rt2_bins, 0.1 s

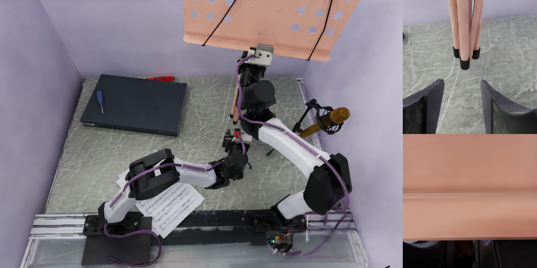R 423 -178 460, 90 -19 40, -20 -98 -1, 19. L 301 -153 165, 99 -14 0, -14 -99 -2, 44. Camera -178 7 959, 51 -3 -86, -2 -100 2

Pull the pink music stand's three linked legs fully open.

0 128 128 128 128 128 128 255 128 128 128 128 128 128 122
